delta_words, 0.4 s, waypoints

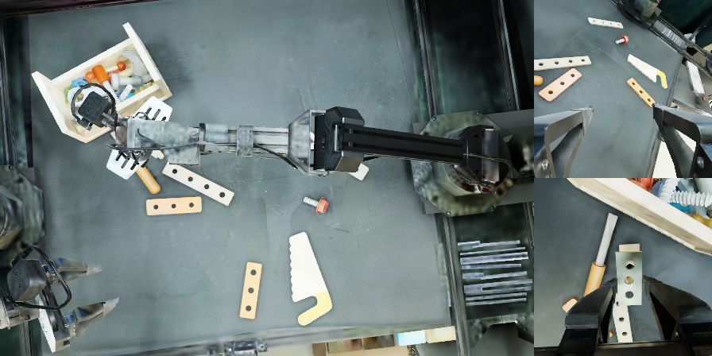R -229 1032 161, -17 98 10, 54 1 84, 29. L -263 901 -98, 83 49 27, 49 -43 -76, 61. Camera 1097, 0 100 9, 100 0 0

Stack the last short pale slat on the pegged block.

R right 2 down 15 away 4 tipright 1 close 29 L down 1 tipaway 0
